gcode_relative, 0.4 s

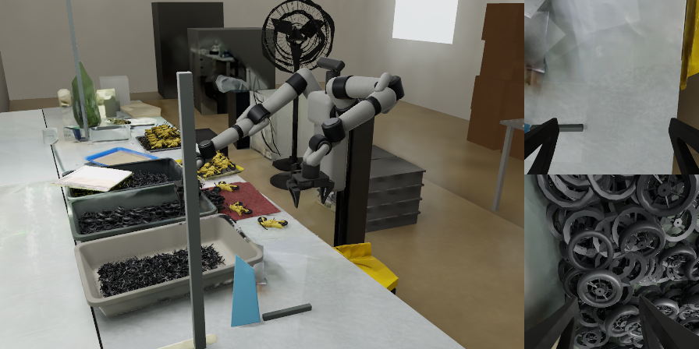R 611 -36 65, 12 0 -99, 99 10 12, 49. L 308 487 243, -1 -2 -100, -100 1 1, 89. Camera 900 1706 829, -31 -89 -34, -94 33 0

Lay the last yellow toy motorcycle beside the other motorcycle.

T1 G91 G1 X-1.3 Y1.3 Z22.8 A-0.1 B0.0 C0.1 S49.9
